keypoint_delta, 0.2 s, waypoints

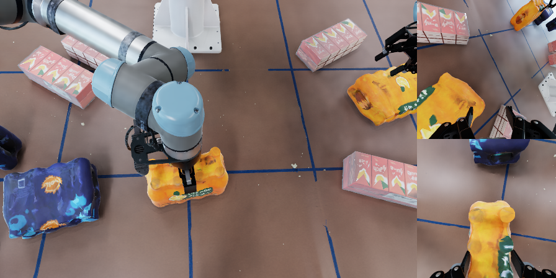R -26 643 214, 1 100 0, -21 0 98, 80. L 563 610 541, -46 89 1, -82 -42 40, 71. Camera 791, 4 90 42, 100 -5 0

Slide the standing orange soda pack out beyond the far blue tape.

R498500471482500511513500487 L618503529534525516496489461
